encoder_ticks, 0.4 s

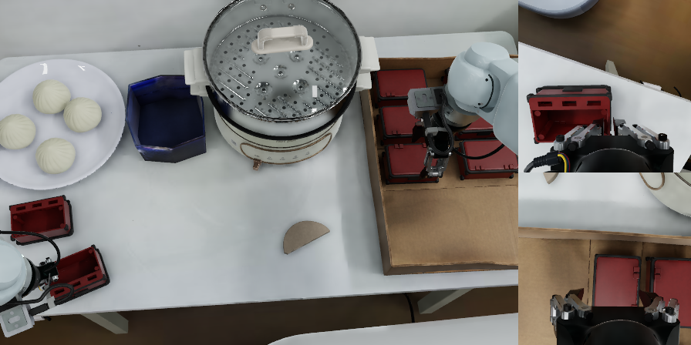R joints 16 41 -73 68 13 -18 -63, 529 -331 68, -1 8 -100, 100 -2 -1, 82. L joints -1 -12 73 -107 52 -19 46, 354 397 32, 20 7 -98, -33 94 0, 16. Camera 91 18 1094, 39 -3 -92, -8 -100 0
2227,2520,1223,2819,2198,1845,1334,82,2032,1912,2876,828,2644,1836,2575,16

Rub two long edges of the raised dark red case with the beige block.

2291,2445,1240,3062,2128,1818,1261,63,2025,1922,2871,817,2638,1828,2584,0
